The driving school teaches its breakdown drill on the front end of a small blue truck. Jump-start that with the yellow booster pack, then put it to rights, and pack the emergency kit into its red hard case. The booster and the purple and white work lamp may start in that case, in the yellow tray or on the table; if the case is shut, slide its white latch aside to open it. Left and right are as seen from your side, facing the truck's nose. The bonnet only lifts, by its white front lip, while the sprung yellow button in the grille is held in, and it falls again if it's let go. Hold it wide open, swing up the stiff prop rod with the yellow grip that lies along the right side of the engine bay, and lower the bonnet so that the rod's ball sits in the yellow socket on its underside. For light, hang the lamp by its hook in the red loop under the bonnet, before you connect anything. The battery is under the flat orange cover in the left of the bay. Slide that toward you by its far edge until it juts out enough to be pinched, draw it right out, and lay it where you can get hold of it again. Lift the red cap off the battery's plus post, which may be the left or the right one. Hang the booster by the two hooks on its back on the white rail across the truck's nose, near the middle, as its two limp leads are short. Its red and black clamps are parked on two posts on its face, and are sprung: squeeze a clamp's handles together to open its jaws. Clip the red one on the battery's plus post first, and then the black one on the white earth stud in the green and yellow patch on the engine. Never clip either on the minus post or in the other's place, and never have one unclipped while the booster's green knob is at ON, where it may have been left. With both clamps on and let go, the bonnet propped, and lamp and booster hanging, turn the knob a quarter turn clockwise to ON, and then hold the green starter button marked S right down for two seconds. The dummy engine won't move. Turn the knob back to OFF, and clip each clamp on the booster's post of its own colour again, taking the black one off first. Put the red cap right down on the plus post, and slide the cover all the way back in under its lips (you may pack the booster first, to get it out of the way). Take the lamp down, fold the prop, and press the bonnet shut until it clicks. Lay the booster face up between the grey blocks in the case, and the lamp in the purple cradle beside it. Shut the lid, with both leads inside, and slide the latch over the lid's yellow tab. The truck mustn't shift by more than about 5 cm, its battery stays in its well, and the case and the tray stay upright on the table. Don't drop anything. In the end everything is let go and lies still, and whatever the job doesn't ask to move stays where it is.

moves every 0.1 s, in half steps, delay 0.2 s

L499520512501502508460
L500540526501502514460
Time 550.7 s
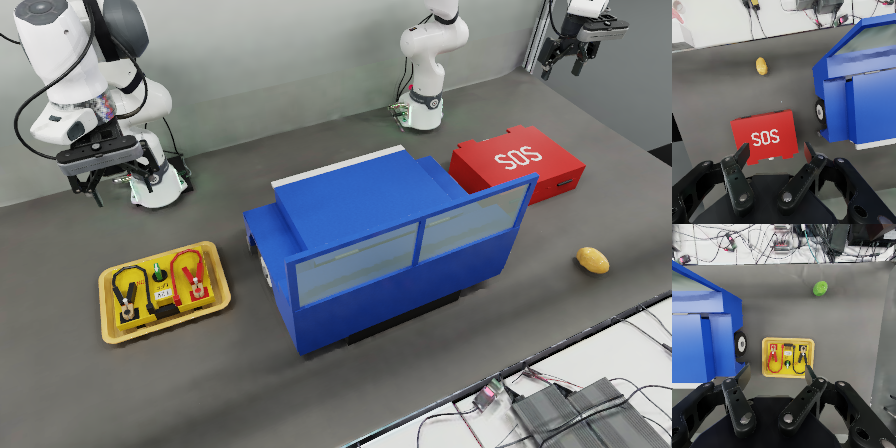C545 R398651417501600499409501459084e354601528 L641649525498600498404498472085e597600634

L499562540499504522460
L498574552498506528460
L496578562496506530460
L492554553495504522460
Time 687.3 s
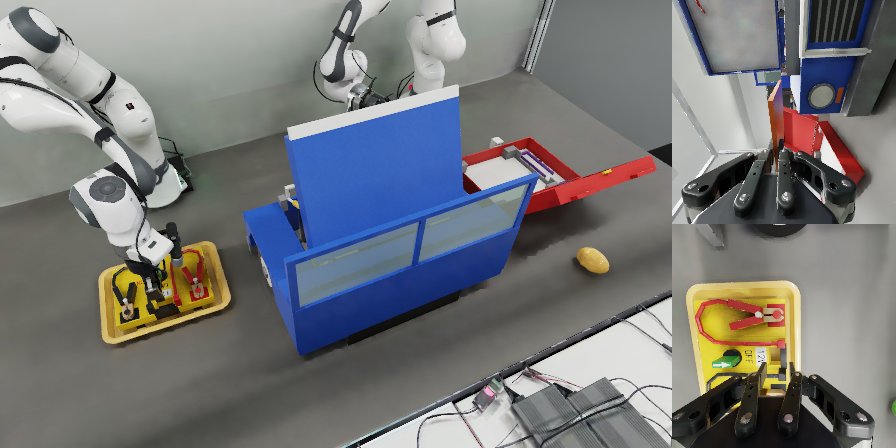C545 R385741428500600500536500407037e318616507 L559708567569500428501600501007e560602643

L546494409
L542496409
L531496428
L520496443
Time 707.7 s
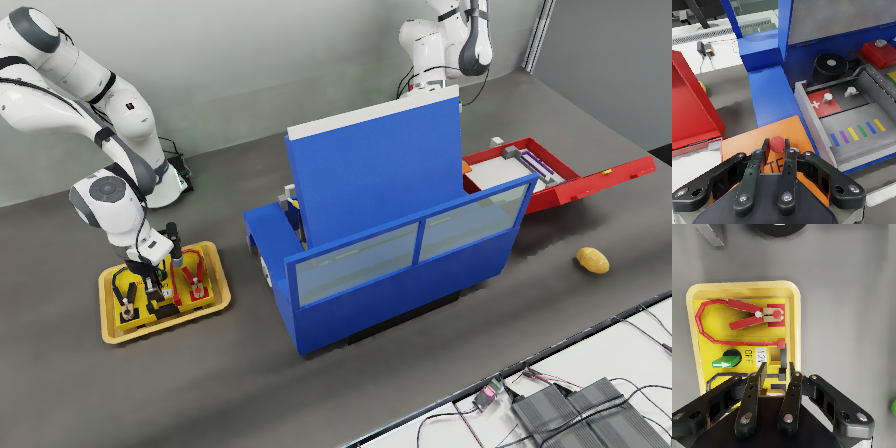C545 R385741428500600500536500407037e318616507 L572714523510582444401502485025e592597648

L491528479
L490522477
L488518475
L488514475
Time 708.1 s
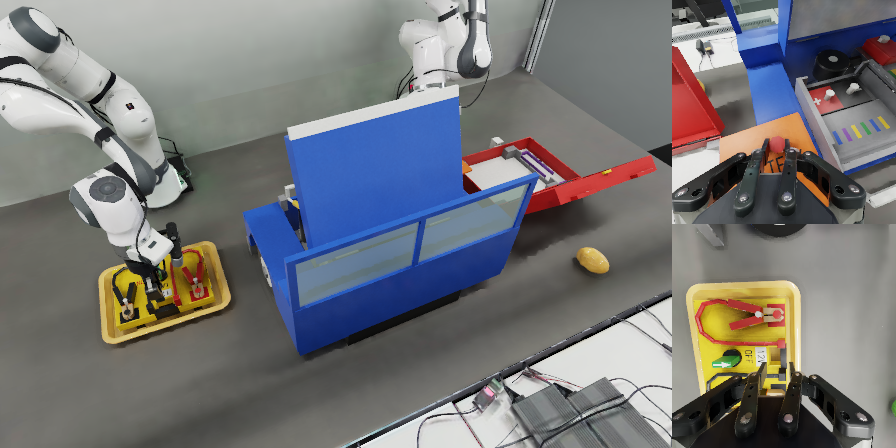C545 R385741428500600500536500407037e318616507 L572717524510582444401502485025e591597646

L488512475
L488512477
L491514481
L495514486
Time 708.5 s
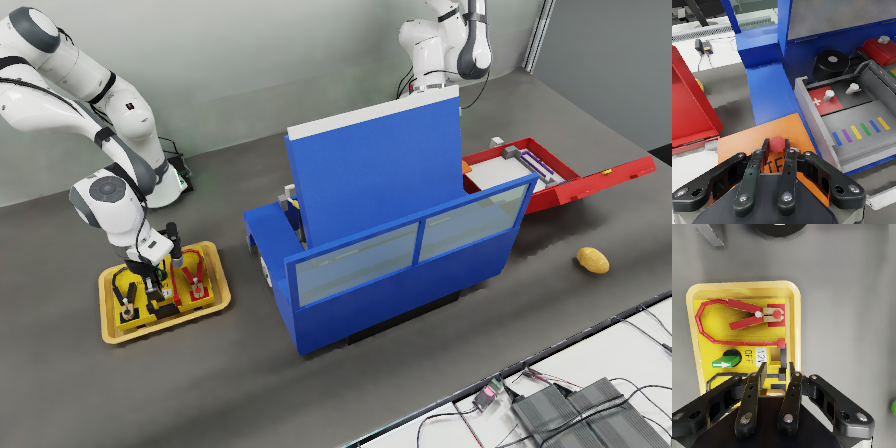C545 R385741428500600500536500407037e318616507 L572717523510582444401501485025e591597645

L497512492
L500512500
L500512506
L501512510
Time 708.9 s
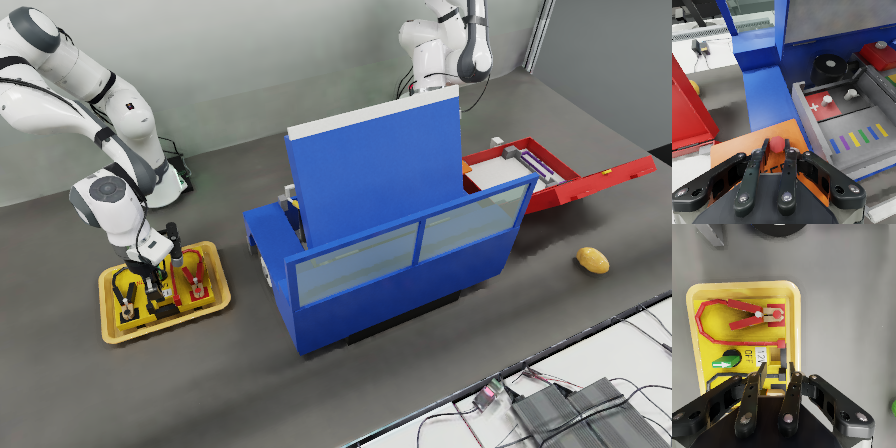C545 R385741428500600500536500407037e318616507 L571717519508582443401500485025e590597642

L501512510
L501512510
L501512510502498500520
L501512510502498500520
L501512510502500500520
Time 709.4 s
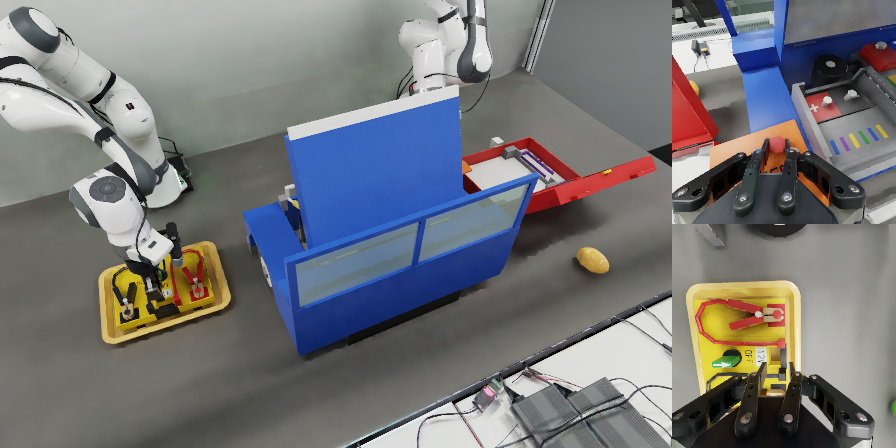C545 R385741428500600500536500407037e318616507 L571717519508581443401500485025e589597642

L501510510502500500514
L502500506
L503498508
L503498508
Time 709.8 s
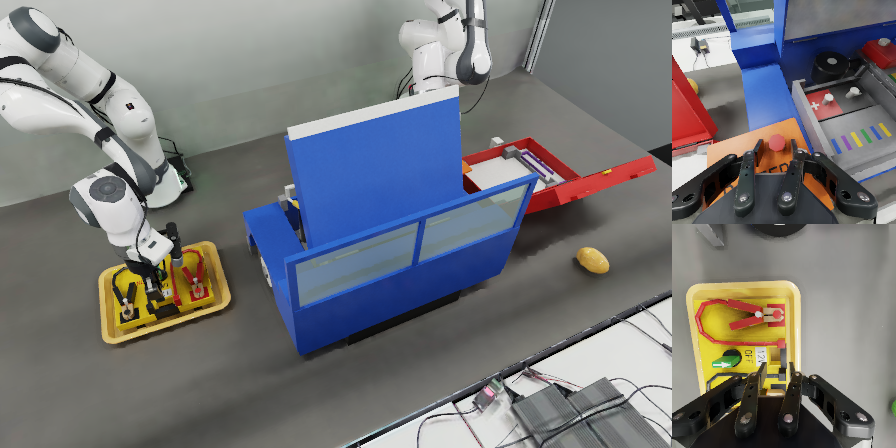C545 R385741428500600500536500407037e318616507 L571719520509582443401500485045e589598641

L503498508
L503498508
L503498508
L503498508
L503498508
R502520496 L503498508
R504540494 L503498508
R505550492 L503498508
R512550493 L503498508
R516544495 L503498508
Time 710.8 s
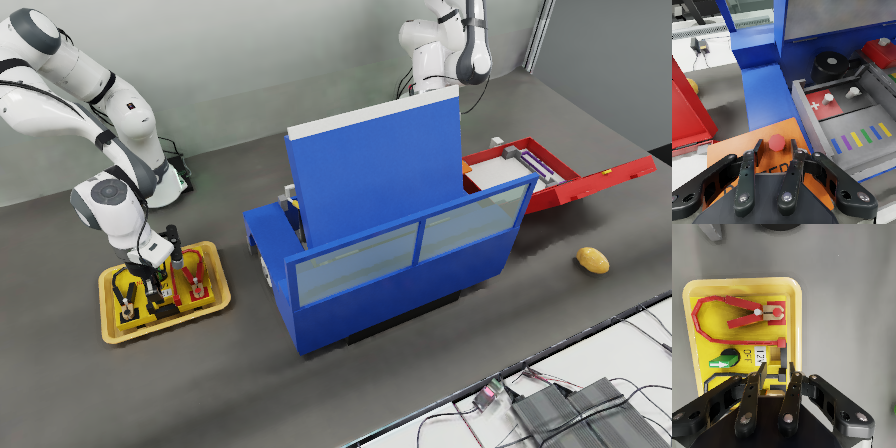C545 R384745427498600500537501407037e319617505 L571719520509582443401500485045e589598641

R518540495502502494500 L502498506
R520540495501502492500 L500498504
R520542497503502492500
R522544499503504490500
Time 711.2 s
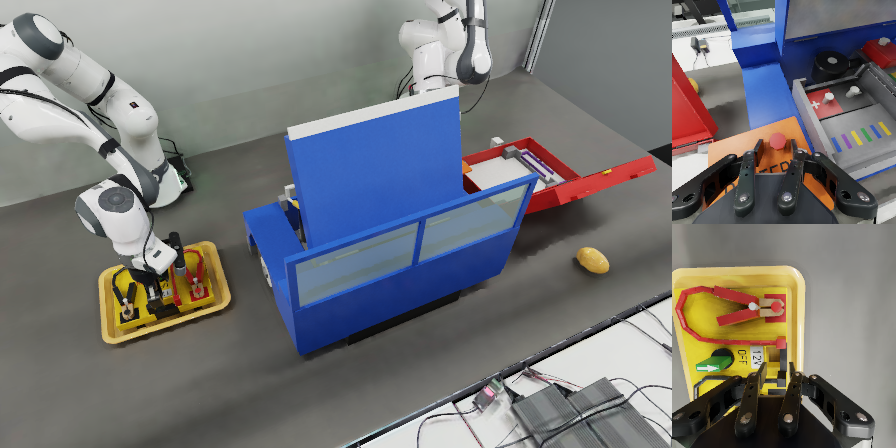C545 R383749427496600499537500407037e321618503 L571719520508582443401499485045e589597641

R524542498503504490500
R524538496503504490500
R524536496503504492500
R524534496503504492500
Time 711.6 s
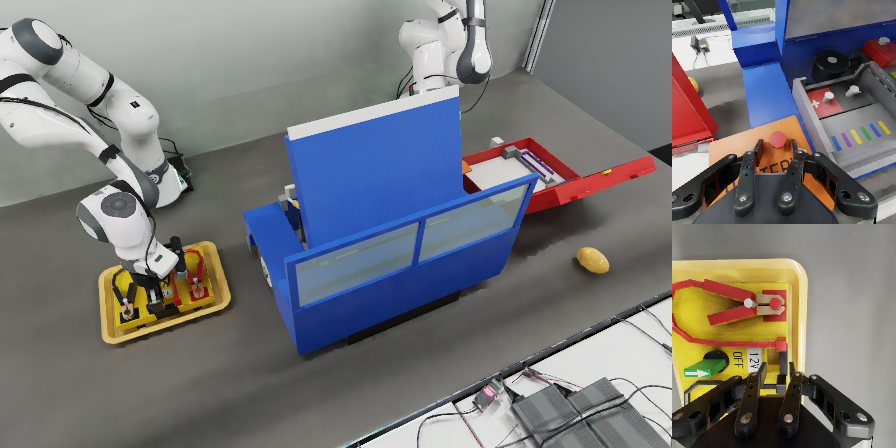C545 R383753427496600499537500407037e320620501 L571719521508582443401499485045e589597642

R524532494503504492500
R522530497503502492500
R522528499505502492500
R520526501505504492500
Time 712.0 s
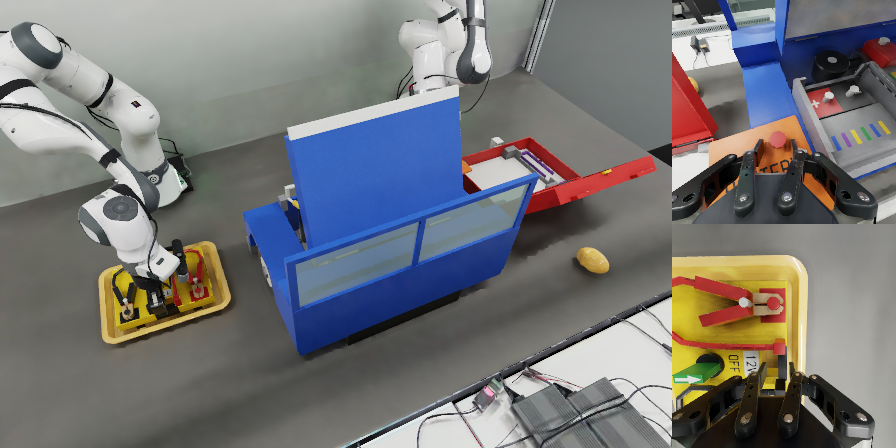C545 R384756427497600498537499407037e320621499 L571719521508582443401499485045e589597642

R518524503505504492500
R518522503505504492500
R518522503505504492500
R518522503505504492500
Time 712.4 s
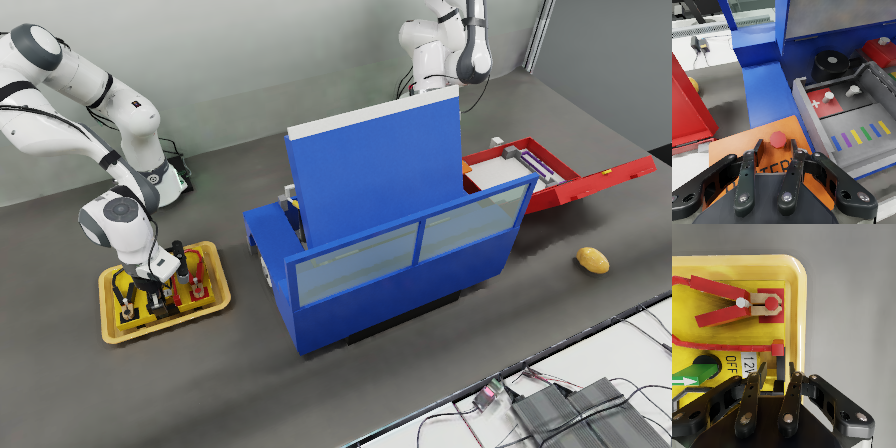C545 R384756426497600498538499407037e320622499 L571719521508582443401499484045e589597642

R518520505506502494500
R516518505506502494500
R511512507504502496500
R504506506
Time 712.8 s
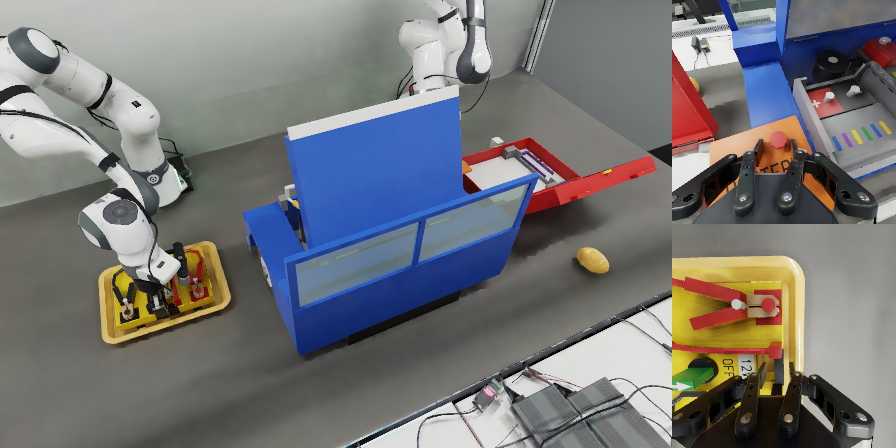C545 R385758426499600499536499407037e319624497 L571719521509582443401500484045e589597642

hold
R496494500
R494492500
R494492500
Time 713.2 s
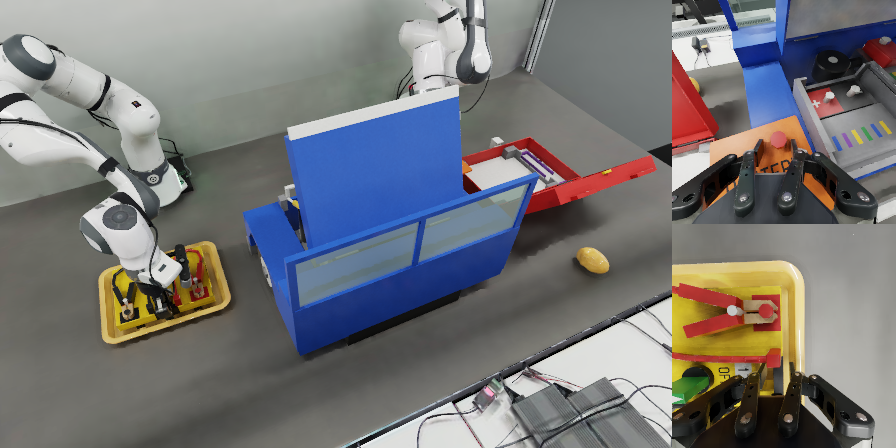C545 R387760427502600500536500407037e317626495 L571719521509582443401500484045e589597642

R494492500
R494492500
R494494500
R496494500
R496494500
R496494500
